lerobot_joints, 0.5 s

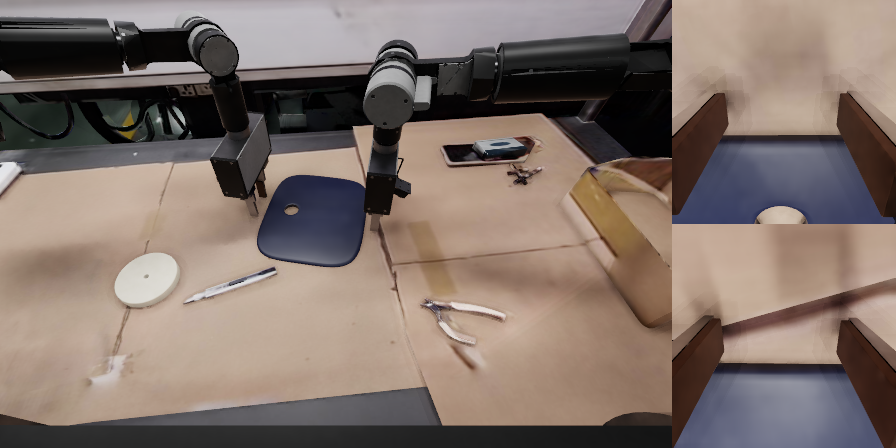R joints 15 99 -12 -72 -71 -81 -2, 557 -76 22, 0 0 -100, -99 17 0, 47. L joints -20 84 23 -69 64 -79 44, 598 166 21, 0 0 -100, 98 -17 0, 47. Torso joints 372. Base. Head 0 50. Camera 134 1 499, 64 0 -77, 0 -100 -1
{"right_j1.pos": 14.8, "right_j2.pos": 98.9, "right_j3.pos": -11.9, "right_j4.pos": -72.5, "right_j5.pos": -71.3, "right_j6.pos": -81.4, "right_j7.pos": -1.9, "right_grip.pos": 64, "left_j1.pos": -19.9, "left_j2.pos": 83.8, "left_j3.pos": 22.7, "left_j4.pos": -69.0, "left_j5.pos": 63.9, "left_j6.pos": -79.1, "left_j7.pos": 43.7, "left_grip.pos": 63, "t1.pos": 372.3, "forward.pos": 0.0, "left.pos": 0.0, "turn_left.pos": 0.0, "pan.pos": 0.0, "tilt.pos": 50.0}

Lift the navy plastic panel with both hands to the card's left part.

{"right_j1.pos": 13.9, "right_j2.pos": 98.6, "right_j3.pos": -10.8, "right_j4.pos": -72.7, "right_j5.pos": -72.6, "right_j6.pos": -82.2, "right_j7.pos": -1.6, "right_grip.pos": 62, "left_j1.pos": -19.5, "left_j2.pos": 83.8, "left_j3.pos": 22.9, "left_j4.pos": -69.1, "left_j5.pos": 64.2, "left_j6.pos": -78.8, "left_j7.pos": 43.6, "left_grip.pos": 62, "t1.pos": 372.3, "forward.pos": 0.0, "left.pos": 0.1, "turn_left.pos": 0.0, "pan.pos": 0.0, "tilt.pos": 49.9}
